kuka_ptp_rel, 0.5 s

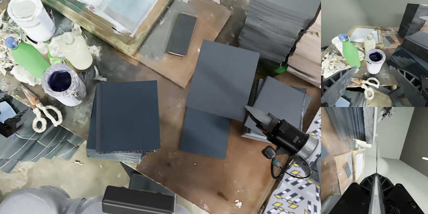R joints 13 22 -37 -116 -48 -44 -37, 320 -225 273, 50 87 1, -10 5 99, 1. L joints -1 56 6 -128 -63 24 -45, 245 395 242, 74 -33 -59, -38 -92 3, 83. Camera 109 -26 1010, 24 4 -97, 16 -99 0

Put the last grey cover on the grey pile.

R: PTP_REL {A1 17.54, A2 1.56, A3 -19.10, A4 27.34, A5 -21.27, A6 -5.27, A7 -21.16}
R: GRIP(0.0)
L: GRIP(82.6)
